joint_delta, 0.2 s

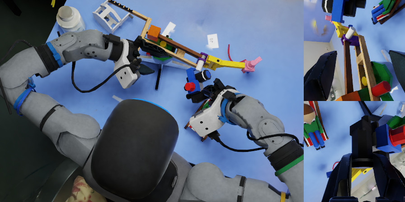R joints -93 -99 74 -43 11 -9 50, 216 -88 218, 30 42 -86, 34 79 50, 24. L joints -55 89 -54 -20 -14 -28 -32, 246 55 207, 22 -84 -50, -48 35 -80, 64. Camera -14 -32 1008, 20 8 -98, 36 -93 0

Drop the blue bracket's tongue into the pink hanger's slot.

R560399540479540487409476 L500500500500500500500499
